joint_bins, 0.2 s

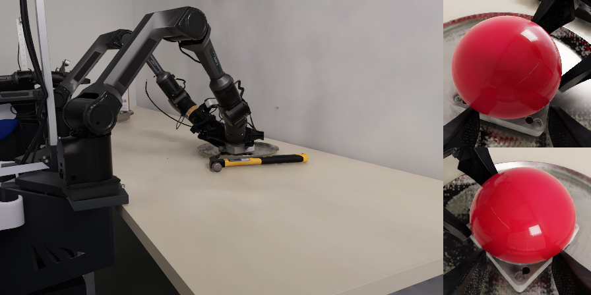R joints 11 134 -74 -71 -37 41, 461 -22 34, 42 73 -54, 86 -51 -1, 56. L joints -14 134 -73 81 -40 -47, 457 53 33, 38 -72 -58, -87 -49 3, 56. Camera -111 -1047 240, 45 88 -18, 89 -46 0

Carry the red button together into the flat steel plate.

128 130 127 129 127 127 141 128 129 128 126 128 131 143
